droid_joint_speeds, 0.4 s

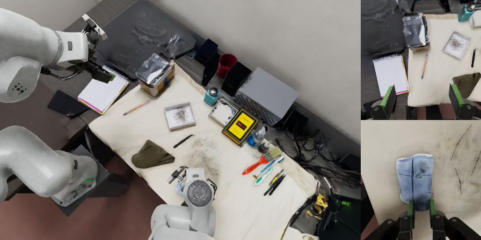R joints 14 -1 18 -171 -3 170 -54, 263 -131 32, 1 -1 -100, 100 0 1, 26. L joints 4 -62 6 -161 2 124 11, 344 353 384, 44 -1 -90, -3 -100 -1, 87. Camera 224 -91 987, 24 22 -94, 67 -74 0

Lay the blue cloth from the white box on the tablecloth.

[-0.01, 0.00, 0.01, 0.00, 0.01, 0.00, 0.00, 1.00, 0.00, 0.00, 0.00, 0.00, 0.00, 0.00, 0.00, 0.00]
